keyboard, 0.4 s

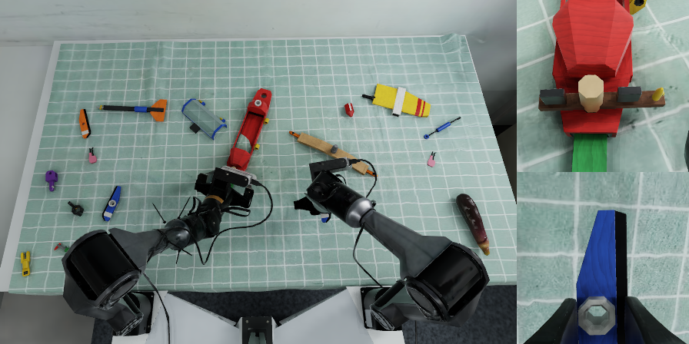R 170 854 237, 17 98 14, 98 -19 11, 25. L -71 885 310, 22 69 68, 95 1 -32, 96. Camera 928, 0 93 36, 100 0 0

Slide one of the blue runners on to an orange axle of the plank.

R> a47 f12 s34 i7 q8 j3 x12
